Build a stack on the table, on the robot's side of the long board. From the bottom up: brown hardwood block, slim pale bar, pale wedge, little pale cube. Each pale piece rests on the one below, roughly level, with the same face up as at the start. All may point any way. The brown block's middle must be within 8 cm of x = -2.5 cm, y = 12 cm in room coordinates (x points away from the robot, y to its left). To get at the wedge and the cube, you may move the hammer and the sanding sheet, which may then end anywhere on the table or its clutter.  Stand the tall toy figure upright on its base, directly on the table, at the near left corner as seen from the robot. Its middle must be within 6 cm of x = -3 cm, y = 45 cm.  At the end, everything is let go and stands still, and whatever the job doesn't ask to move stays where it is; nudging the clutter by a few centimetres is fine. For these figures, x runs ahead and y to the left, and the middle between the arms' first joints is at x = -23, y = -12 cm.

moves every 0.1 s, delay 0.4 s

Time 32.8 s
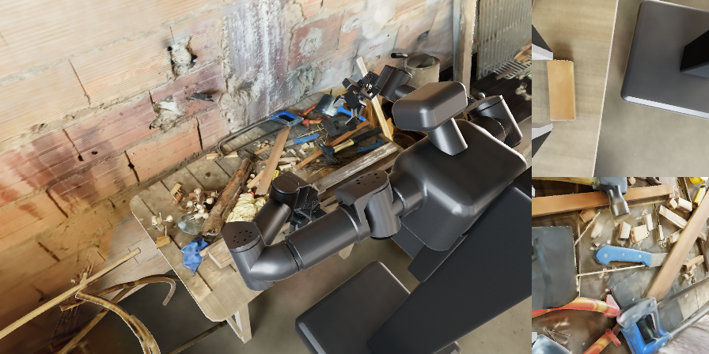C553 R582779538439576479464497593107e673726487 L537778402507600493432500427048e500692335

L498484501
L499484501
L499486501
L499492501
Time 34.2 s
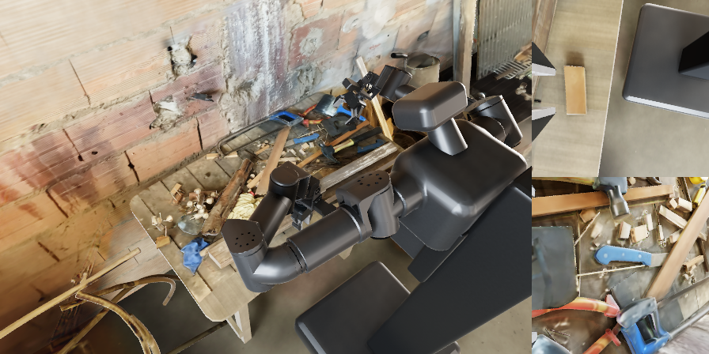C553 R582779538439576479464497593107e673726487 L534768406505600495435500424031e500690336

L464508573509480503500e495522543
L463506580510478503500e498523548
L463504583509476502500e501524553
L467502584510475500500e506523556
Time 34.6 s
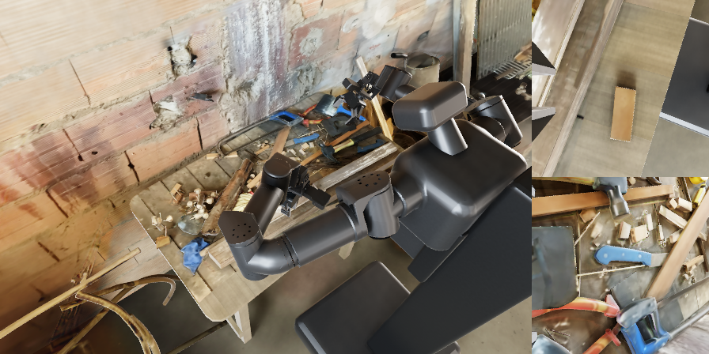C553 R582779538439576479464497593107e673726487 L523772425501600503450503413031e498695346

L470500582510474499500e511522557
L475500576509473498500e516521557
L481501569508473496500e520519556
L488504560506474495500e524516554
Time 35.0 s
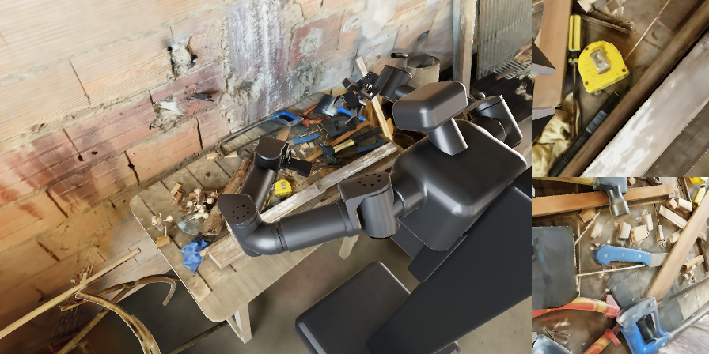C553 R582779538439576479464497593107e673726487 L507773458494599516483514403031e499704365

L493506551504475495500e527513551
L500508542503476494500e529511547
L504510533501478494500e529508541
L508512525500481494500e529506536
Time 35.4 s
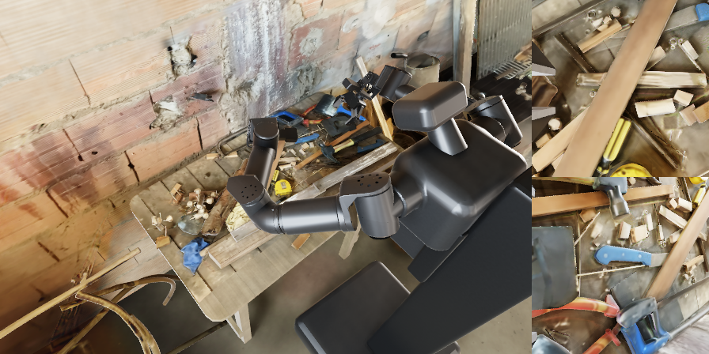C553 R582779538439576479464497593107e673726487 L497774486490597523523525406031e505711387

L511511518499483495500e526504530
L511510512499487496500e522502523
L510508508499491497500e517501516
L506505504499494498500e510500510
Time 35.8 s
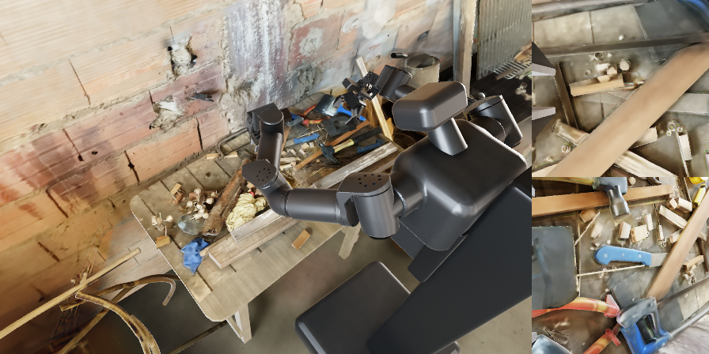C553 R582779538439576479464497593107e673726487 L497778499490597522553524419031e516715403

L503503502e505500505
hold
hold
hold
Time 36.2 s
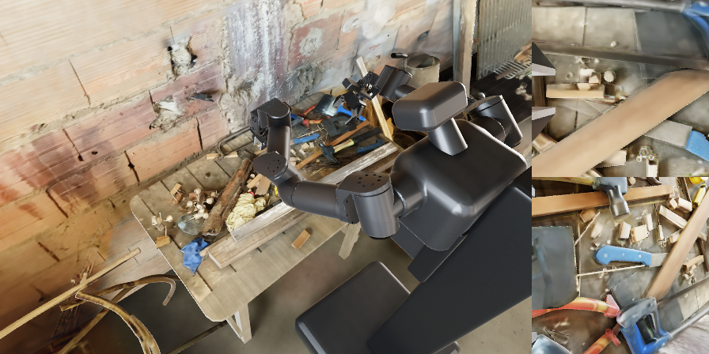C553 R582779538439576479464497593107e673726487 L501781503492598519566520427031e523716411

hold
L499506501
L499512503
L500515503500501499500
L500516502
L500510500
